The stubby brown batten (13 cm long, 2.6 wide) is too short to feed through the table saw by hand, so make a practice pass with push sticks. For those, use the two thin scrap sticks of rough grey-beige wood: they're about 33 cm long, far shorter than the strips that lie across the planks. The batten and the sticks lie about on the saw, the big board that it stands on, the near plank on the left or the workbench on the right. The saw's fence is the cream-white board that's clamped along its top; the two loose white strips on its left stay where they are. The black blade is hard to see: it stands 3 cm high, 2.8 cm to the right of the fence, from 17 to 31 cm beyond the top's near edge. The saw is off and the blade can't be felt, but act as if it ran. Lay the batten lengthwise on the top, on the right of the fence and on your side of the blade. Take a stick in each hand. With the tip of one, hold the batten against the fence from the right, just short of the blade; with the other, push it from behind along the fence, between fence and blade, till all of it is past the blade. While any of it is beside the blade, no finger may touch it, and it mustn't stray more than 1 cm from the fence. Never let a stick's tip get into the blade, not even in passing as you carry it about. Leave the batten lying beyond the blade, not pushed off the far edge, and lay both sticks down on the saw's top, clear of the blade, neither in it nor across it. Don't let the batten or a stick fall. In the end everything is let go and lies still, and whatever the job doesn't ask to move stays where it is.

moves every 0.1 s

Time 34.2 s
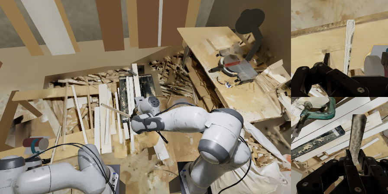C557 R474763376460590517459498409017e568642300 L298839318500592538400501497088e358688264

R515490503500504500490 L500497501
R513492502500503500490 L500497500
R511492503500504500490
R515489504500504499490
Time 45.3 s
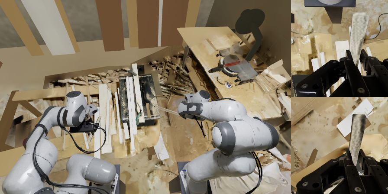C557 R571783389485598508453500412017e587640299 L413750339503597475400502495020e407657239

L537476493
L529481493
L524485494499499500490
L526485494
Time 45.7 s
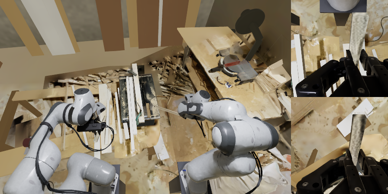C557 R571783389485598508453500412017e587640299 L424743337504596474400502494020e405658238

L526486495498499500490
L526487495
L525487494
L526487494
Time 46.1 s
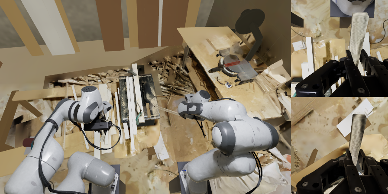C557 R571783389485598508453500412017e587640299 L435737335504596472400502494020e404658239

L526488494
L526489494500499500490
L527491494
L527491494
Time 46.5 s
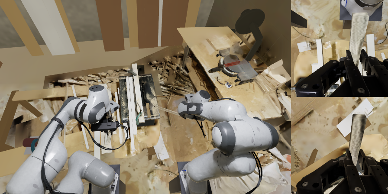C557 R571783389485598508453500412017e587640299 L446733333504596472400502493020e403658240

L528492495500498500490
L528493495
L528495495
L528496495
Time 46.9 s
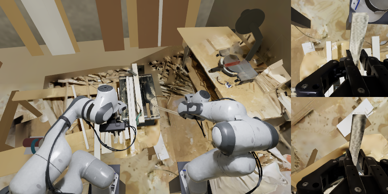C557 R571783389485598508453500412017e587640299 L457730331504596472400502492020e403656242

L529497496501499500490
L529498495
L529500495502498500490
L529502496
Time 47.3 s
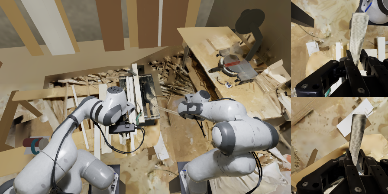C557 R571783389485598508453500412017e587640299 L469730329505597474401502490020e404654245

L529504497502499501490
L528505497502499501490
L528507497502498500490
L527508497502498500490
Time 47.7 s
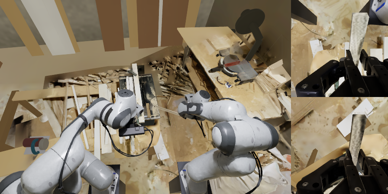C557 R571783389485598508453500412017e587640299 L480732328504597477401502489020e407651248

L527511498502499500490
L528513498502499500490
L526514499503498500490
L524515499503498501490
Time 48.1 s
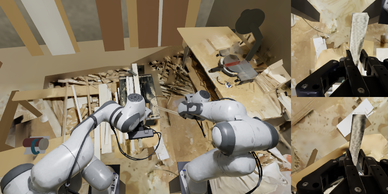C557 R571783389485598508453500412017e587640299 L491737327504598481401502487020e410648253

L524517499503499501490
L523519500503499500490
L522520501503498500490
L521521500503498500490
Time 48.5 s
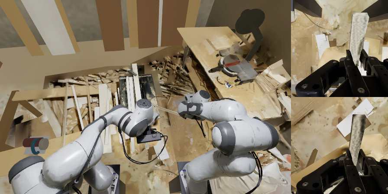C557 R571783389485598508453500412017e587640299 L500744327504599485401501485020e415645257

L520521501
L519522502502499500490
L518523502503499501490
L518522501504499501490
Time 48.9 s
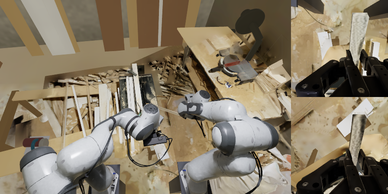C557 R571783389485598508453500412017e587640299 L507753328503599489401501484020e421643263

L511514501
L508512503502499500490
L508511503503499500490
L510515502503499501490
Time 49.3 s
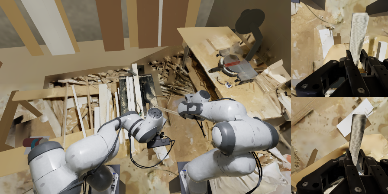C557 R571783389485598508453500412017e587640299 L511758329503600492401501484020e426642267

L506511501
L504507502501499500490
L504505502
L505508501502500500490
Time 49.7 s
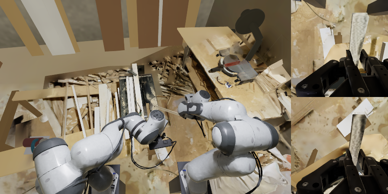C557 R571783389485598508453500412017e587640299 L514761329503600494401502483020e428641269

L504508502
L504507502502499501490
L503506502
L504505501
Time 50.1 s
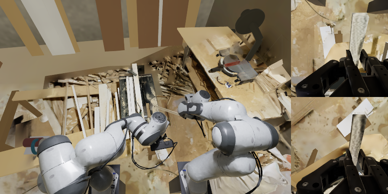C557 R571783389485598508453500412017e587640299 L515764329502600495402501482020e430641271

L501503501
L500501502
hold
hold
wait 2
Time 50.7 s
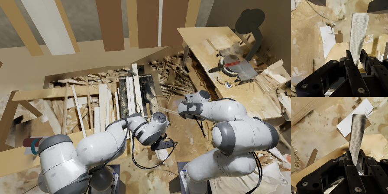C557 R571783389485598508453500412017e586641299 L516764329502600495402501482020e431641272

R494509499 L498505502
R488517497501499501490 L497509503
R480518497 L497513504
R479511498 L497513504
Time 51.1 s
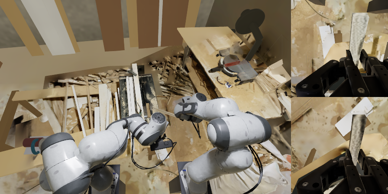C557 R567789388484598509454500411017e583641304 L515767330502600496402501482020e432640273

R482502499 L498510504
R487500499 L498508504
R489501499 L498506503
R488501499 L497507503
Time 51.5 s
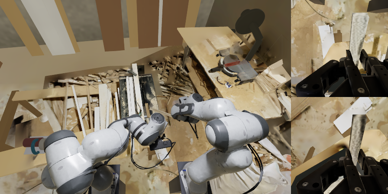C557 R561789387484598509454500411017e582641304 L514771331502600496402501482020e434640276

R488501499 L497506503
R490500499 L498505503
R492500499 L499504502
R493500499 L499504502
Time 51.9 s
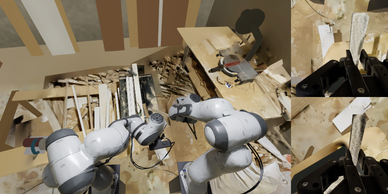C557 R557789387484598509454500411017e581641304 L513773332502600496402501482020e435640277

R492500499 L498504502
R492500499 L497504503
R494501499 L498502502
R498501500
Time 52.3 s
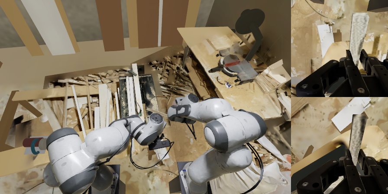C557 R555789386484598509454500411017e580641304 L512774333502600496402501482020e436640278

hold
hold
hold
R499500500 L497500504
L493500507501500500490
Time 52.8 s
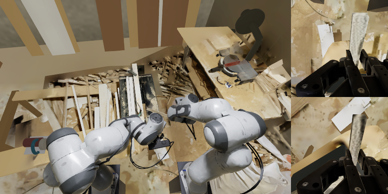C557 R555789386484598509454500411017e580641305 L512774334502600496402501482020e436640278

R498500502 L491500510
R498500505 L491500509
R497500514 L494500515
R495500521 L495500521
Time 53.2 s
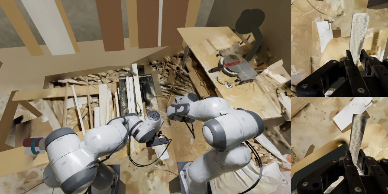C557 R554789390484598510453501412017e579642306 L509774339502600497402501482020e436640279

R496500518 L496500525
R497500511 L497501524
R498500503 L497500523
L497500523
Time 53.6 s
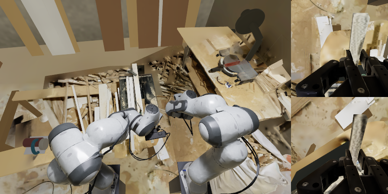C557 R553789394484598509453501412017e577643310 L508774348502600497402501482020e438640284

L496500524
L496500524
R499500499 L497500524
R498500500 L497500524
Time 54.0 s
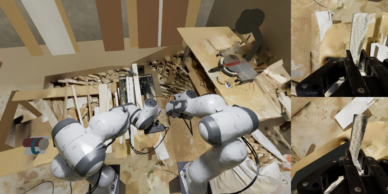C557 R553789394484598509453501412017e576643310 L506774358502600497402501482020e440641290

R499499500 L497500524
R499500500 L496500524
L496497525498500500490
L496494525497500500490
